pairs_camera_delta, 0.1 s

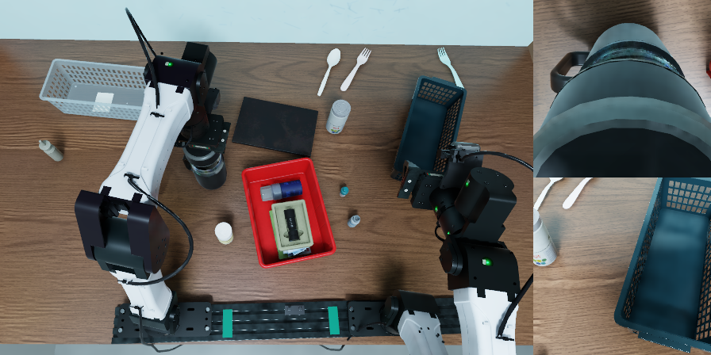R 317 -17 708, 7 -58 81, 99 11 -1, 92. L -140 -68 785, -2 34 94, 99 15 -3, 79. Camera 891, 2 -36 -93

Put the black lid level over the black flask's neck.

R: position x=+10 y=+3 z=+8 rotation rx=-0.5 ry=+1.6 rz=+2.6 grip=+1 | L: position x=+2 y=+8 z=+9 rotation rx=-1.0 ry=+0.1 rz=+0.0 grip=-11
